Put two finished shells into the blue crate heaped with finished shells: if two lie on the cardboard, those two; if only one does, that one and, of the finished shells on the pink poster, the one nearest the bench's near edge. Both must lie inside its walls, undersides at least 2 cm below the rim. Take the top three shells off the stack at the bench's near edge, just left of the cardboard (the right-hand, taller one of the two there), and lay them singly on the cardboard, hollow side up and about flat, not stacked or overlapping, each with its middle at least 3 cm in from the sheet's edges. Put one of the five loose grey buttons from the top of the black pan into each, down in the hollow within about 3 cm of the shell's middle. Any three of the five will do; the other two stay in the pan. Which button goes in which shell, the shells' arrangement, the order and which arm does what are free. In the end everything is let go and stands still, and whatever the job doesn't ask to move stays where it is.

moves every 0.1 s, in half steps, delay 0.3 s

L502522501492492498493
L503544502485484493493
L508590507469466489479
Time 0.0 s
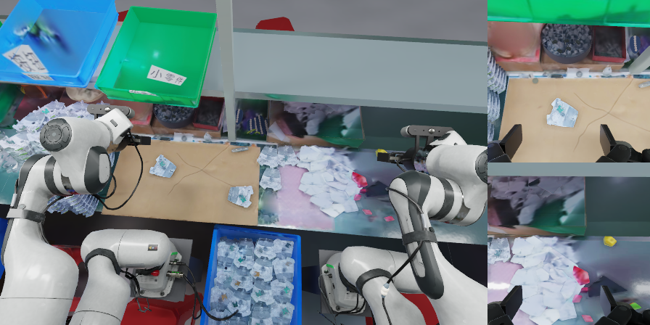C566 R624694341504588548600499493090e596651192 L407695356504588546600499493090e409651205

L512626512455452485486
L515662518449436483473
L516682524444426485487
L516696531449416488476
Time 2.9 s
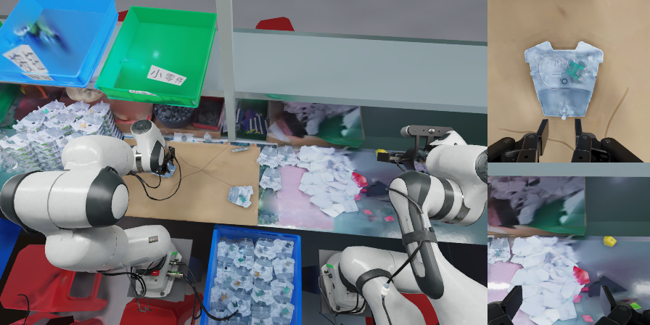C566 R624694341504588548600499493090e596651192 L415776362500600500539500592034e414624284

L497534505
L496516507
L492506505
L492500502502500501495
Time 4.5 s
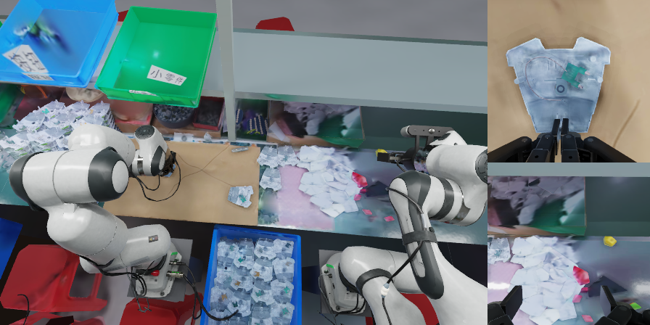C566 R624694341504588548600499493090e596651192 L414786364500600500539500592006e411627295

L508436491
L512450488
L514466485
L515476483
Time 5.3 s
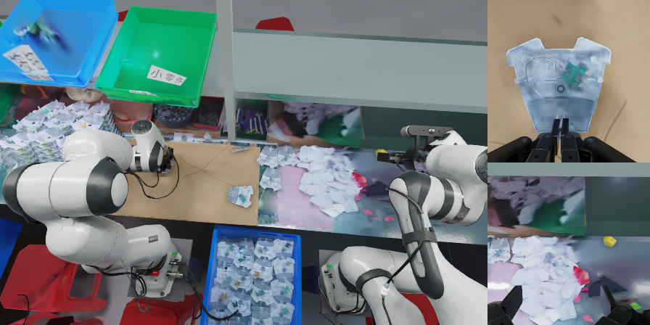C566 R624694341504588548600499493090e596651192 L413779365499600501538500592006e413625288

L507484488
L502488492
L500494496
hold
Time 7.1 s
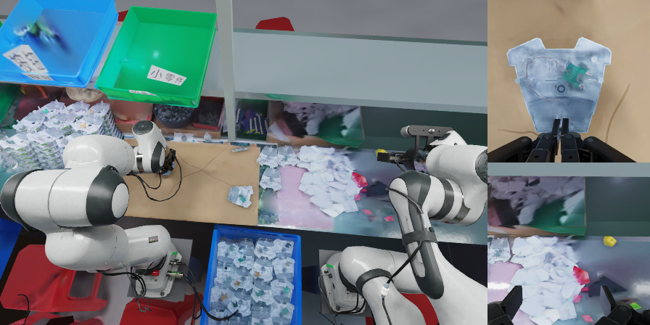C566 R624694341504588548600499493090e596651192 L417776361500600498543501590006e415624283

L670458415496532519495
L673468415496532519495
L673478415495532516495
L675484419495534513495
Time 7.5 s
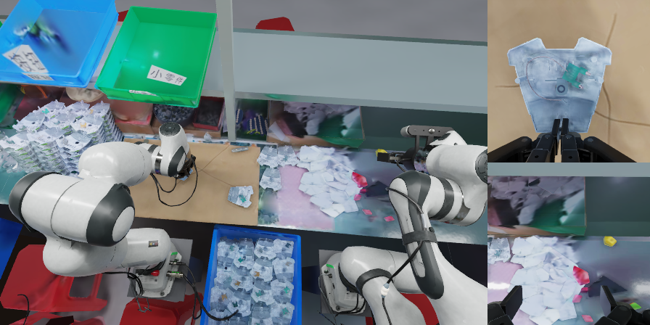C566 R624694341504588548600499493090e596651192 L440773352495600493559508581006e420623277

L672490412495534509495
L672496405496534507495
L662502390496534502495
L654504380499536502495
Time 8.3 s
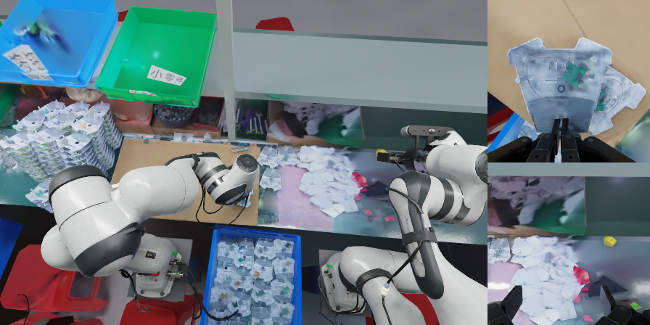C566 R624694341504588548600499493090e596651192 L494770318487599493585515550006e429624273

L533532356509526493495
L506544359508522495495
L479556364507516497495
L463564368505514499495
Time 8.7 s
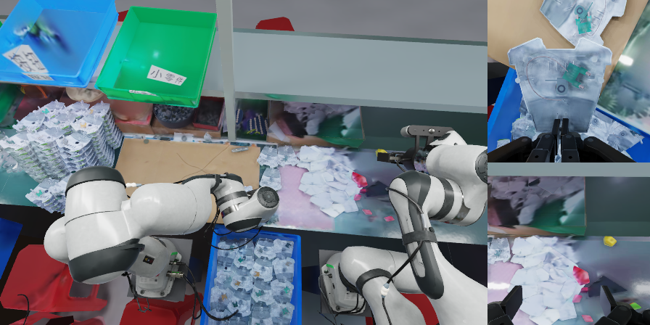C566 R624694341504588548600499493090e596651192 L508771292487599495593513533006e432625272

L458582376503514499495
L458598379503514499495
L468628399497514501495
L474656415492512502495
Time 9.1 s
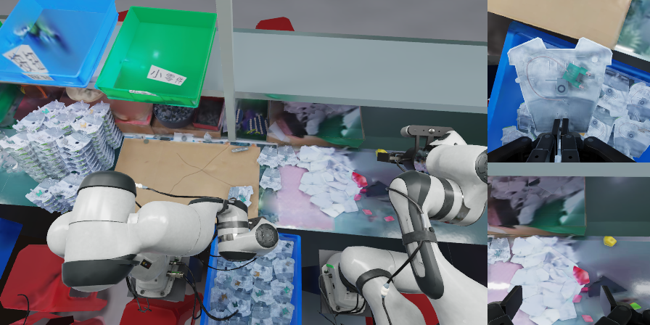C566 R624694341504588548600499493090e596651192 L505778270488599499597512523006e435626271

L482672452491510504495
L492678486492508505495
L503648502496504502495
L510616506
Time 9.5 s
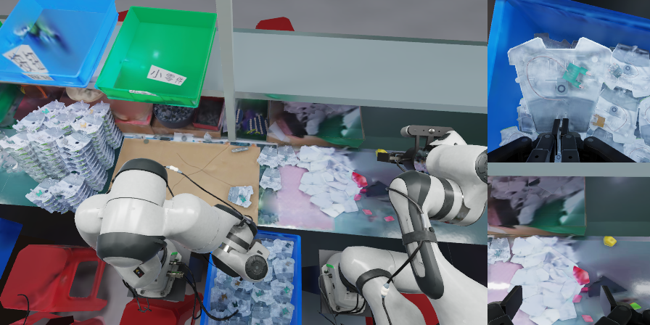C566 R624694341504588548600499493090e596651192 L500794256489599504599510513006e448632280

L514572504
L516540500
L513516501
L512502503503498495495
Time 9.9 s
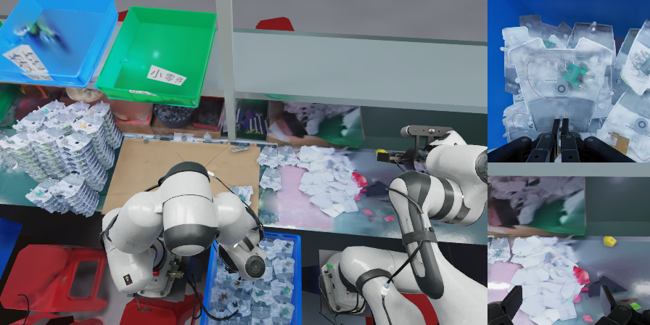C566 R624694341504588548600499493090e596651192 L498816255486599501598514510006e469647285

L507498504
L505498503
L502498504
L502498504
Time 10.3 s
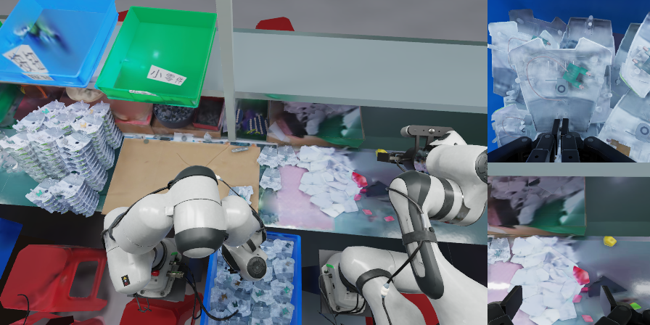C566 R624694341504588548600499493090e596651192 L499820255486599501599514509006e473652284

hold
hold
hold
hold
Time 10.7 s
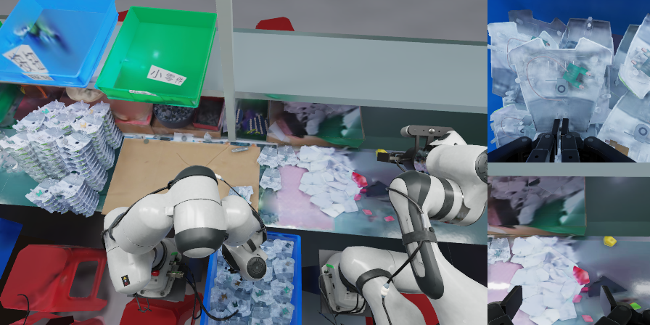C566 R624694341504588548600499493090e596651192 L499820255486599501599513510006e473652284

hold
hold
hold
L499496502500500500529
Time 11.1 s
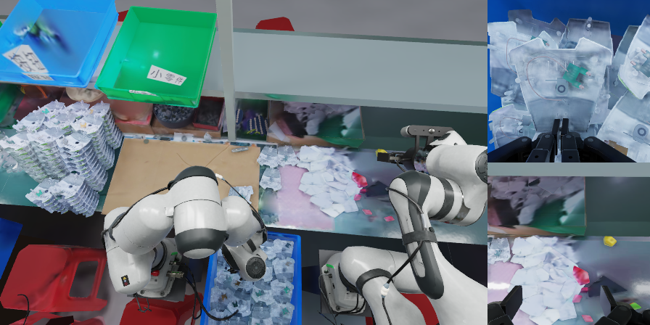C566 R624694341504588548600499493090e596651192 L499820255487599502599513511006e473652284

L499496502500500500529
L499496502500500500529
L499494502500500500515
L499474502
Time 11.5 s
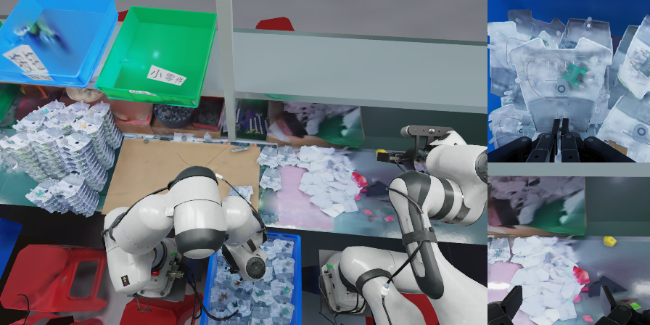C566 R624694341504588548600499493090e596651192 L500820255487599502599513511013e473652284

L499452502
L496410507502490501500
L488374516502480504500
L480340537505472508500
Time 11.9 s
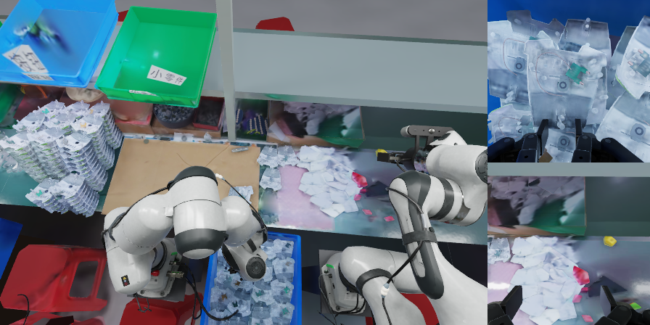C566 R624694341504588548600499493090e596651192 L501819255488599502599512511035e472650284

L474320555507468511500
L462322582511466516500
L454334603515464518500
L445370635516464519500
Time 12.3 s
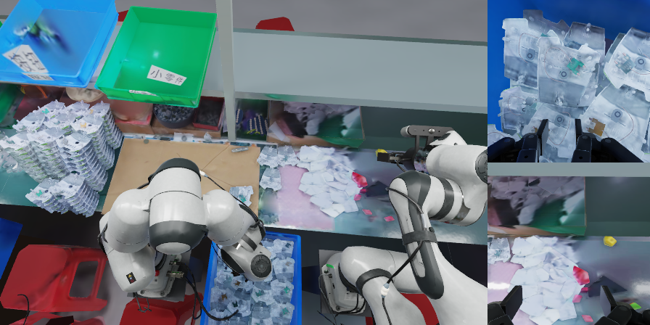C566 R624694341504588548600499493090e596651192 L504803254487599498596513524034e460640284

L441396653516464519500
L437434667512466519500
L435462671508466519500
L429484669502466515500
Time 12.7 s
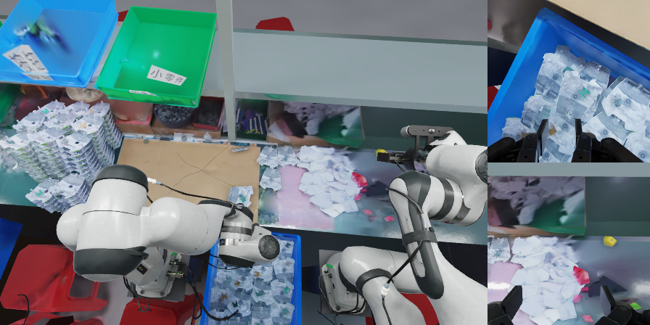C566 R624694341504588548600499493090e596651192 L500780270479598502588518544034e437626272

L422496672502468515500
L412496666503466511500
L404494659505462508500
L393490648506458501500
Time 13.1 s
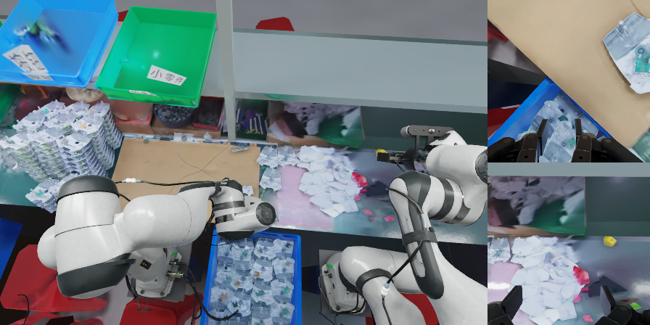C566 R624694341504588548600499493090e596651192 L490772299471595506575519563034e429624267

L379486642510456499500
L367478632514454492500
L353472624517452487500
L338464606518448483500
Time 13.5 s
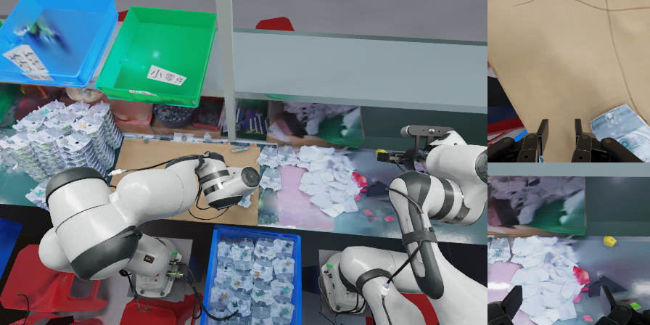C566 R624694341504588548600499493090e596651192 L475771325467594504560518578034e427624272

L328456592516446481500
L322450571515444479500
L325448554513440475500
L329448532509440473500
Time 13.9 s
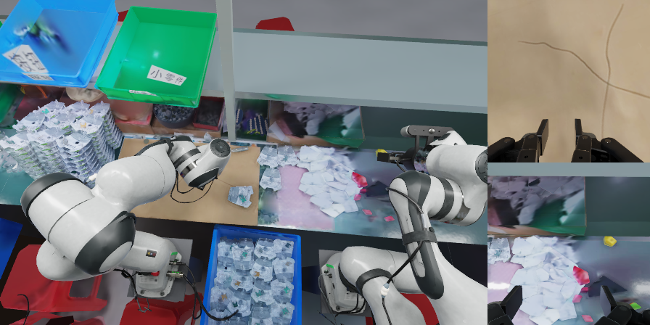C566 R624694341504588548600499493090e596651192 L453767346472596503535507593034e422623271

L333448518507440474500
L336446502506440475500
L339446488503440476500
L345444467499440478500
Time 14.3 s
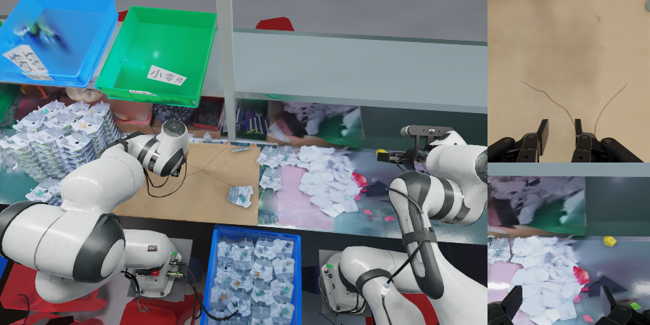C566 R624694341504588548600499493090e596651192 L425759356481598502502498600034e417623262

L349444456498440480500
L358440438496440484500
L364438423495440485500
L376440404496442488500
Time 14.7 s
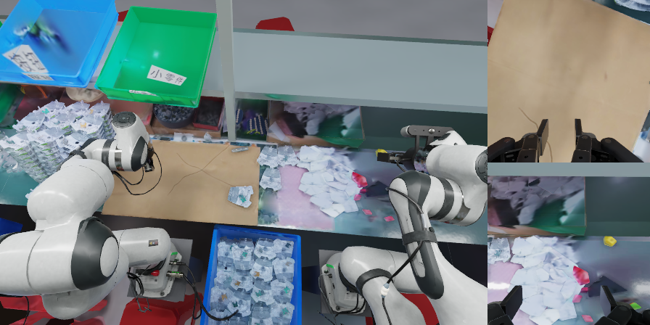C566 R624694341504588548600499493090e596651192 L399752356490600501468496595034e415623253

L383442388496440491500
L380448393496440495500
L370454401497440498500
L356464441495442501500
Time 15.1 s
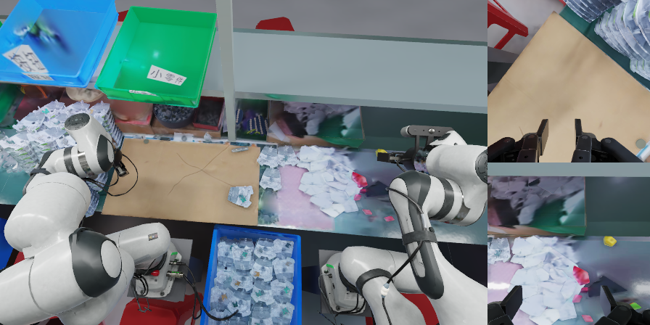C566 R624694341504588548600499493090e596651192 L376744345496600498440499580034e418625245

L343474478495442501500
L348486516491448499500
L350500543488456497500
L373514552487466495500
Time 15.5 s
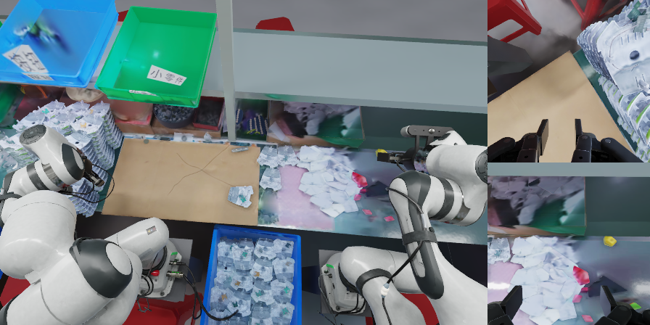C566 R624694341504588548600499493090e596651192 L356737332497600499418498557034e423627242

L396524552489476496500
L426526542491484495500
L450520528494488494500
L470514519496492495500
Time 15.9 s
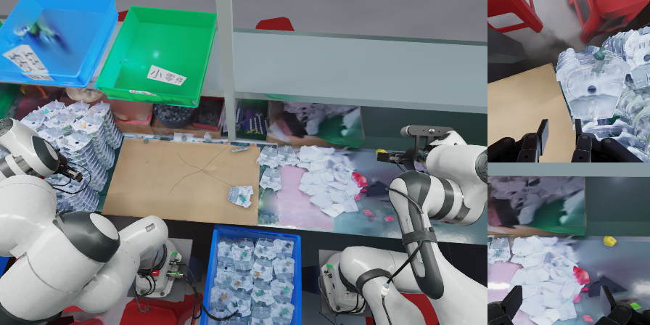C566 R624694341504588548600499493090e596651192 L338733335496600498407497537034e417624253

L481508512499494495500
L489506507499496495500
L491508507499498495500
L494510506499498495500
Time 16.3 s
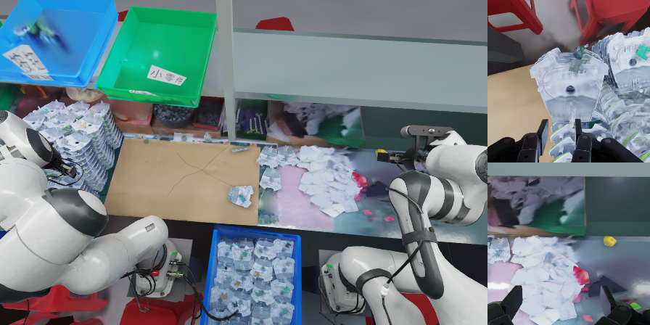C566 R624694341504588548600499493090e596651192 L330735339496600494405498532034e411622262

L494510506499498495500
L496510507499498495500
L496508507
L499506506
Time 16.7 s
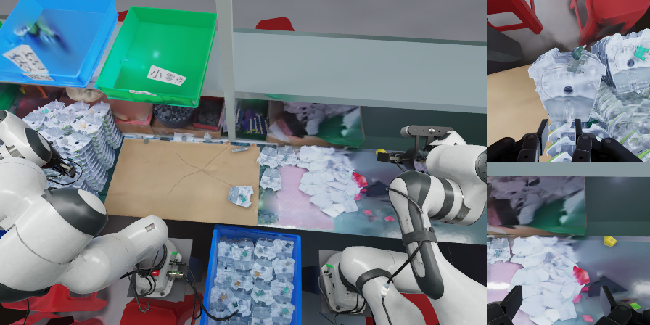C566 R624694341504588548600499493090e596651192 L330735339496600495405498531034e410622263

L501502503
L504498500
L504496498
L505496496
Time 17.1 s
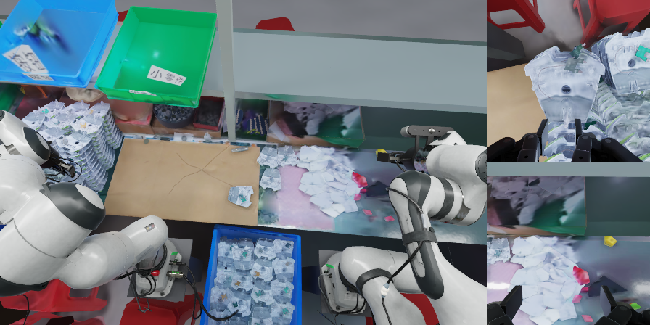C566 R624694341504588548600499493090e596651192 L329737340498600494404500529034e409622265

L503496495
L504496498
L504496498
L504496498
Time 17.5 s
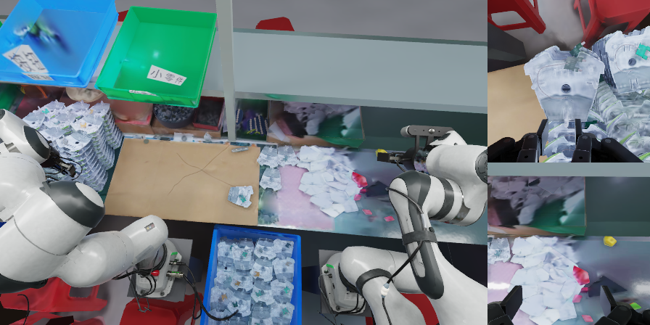C566 R624694341504588548600499493090e596651192 L329737340498600493405500530034e408622266

L504496498
L504496498
R482512499495494497500 L500526507502496501500
R464526497491490495500 L495554516502492501500
R425554492480478490487 L494572517502492501500
R393576492471468487487 L492586516500492500500
R362598489463456487476 L490576513499494502500
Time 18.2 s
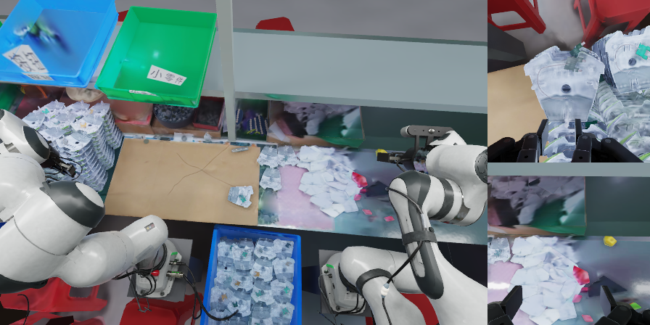C566 R624695341504588547600499494090e596651192 L329737340499600494405501530034e408622266

R344608492459450487489 L490558508
R333614491460448490480 L490538508
R330616491459446491491 L491524507501494503500
R329614493462444493483 L493518508501494503495
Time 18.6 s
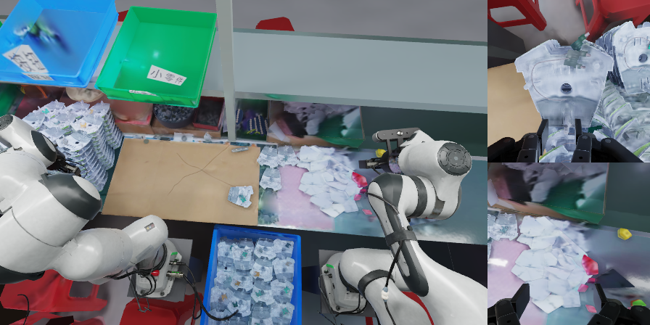C566 R609705339504593536599492510071e600648195 L329745341500600494404501529034e406622270

R329610497465444496493 L493518508502494504495
R327606501469444498487 L493518508502494504488
R323604503471444499493 L494518506501494503493
R320602504475444499489 L495518504501496503472
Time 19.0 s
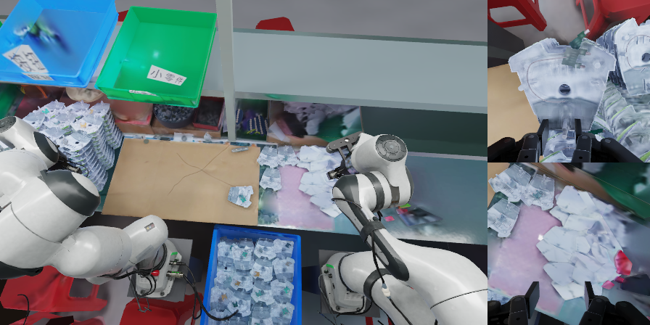C566 R585722336503598519592490537053e607638207 L329747341500600493404502529032e404623271

R317602502477446500495 L496516502499496502479
R317602502480446502493 L496512502499498502478
R315600501482448503500 L497506501500500500490
R320596501485448502500 L498490499500500500495
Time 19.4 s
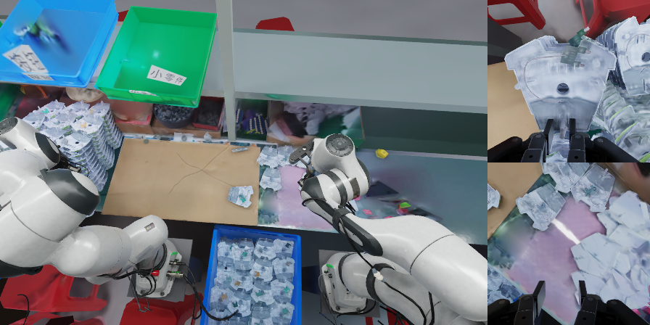C566 R560738334502600509578493563041e606627228 L329749342499600494404500528016e404623272

R321594502489448503500 L498474499500500500495
R326592505493448500500 L498456499500500500495
R331592506496450500500 L500438500
R340586506496454500500 L502434497
